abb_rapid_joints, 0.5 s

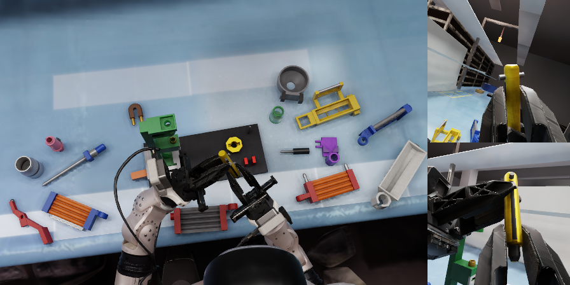R joints 8 -5 24 -11 -5 -40 7, 240 -15 216, 69 47 55, 47 -87 15, 13. L joints -11 19 -7 -20 -60 19 -46, 249 3 250, 28 -83 49, -92 -9 37, 13. Camera 86 37 952, 28 -3 -96, -10 -100 0
T_ROB_R: MoveAbsJ [8.3,-5.2,24.0,-10.9,-5.1,-39.8,7.0], vmax, fine, tool0;
T_ROB_R: g_MoveTo 13.5;
T_ROB_L: MoveAbsJ [-11.0,18.6,-7.5,-20.1,-59.9,19.5,-46.1], vmax, fine, tool0;
T_ROB_L: g_MoveTo 13.4;

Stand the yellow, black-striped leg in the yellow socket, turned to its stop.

T_ROB_R: MoveAbsJ [8.4,-5.1,24.0,-10.9,-5.1,-39.8,7.0], vmax, fine, tool0;
T_ROB_R: g_MoveTo 0.0;
T_ROB_L: MoveAbsJ [-10.0,19.2,-6.8,-20.0,-60.1,19.2,-47.5], vmax, fine, tool0;
T_ROB_L: g_MoveTo 29.1;
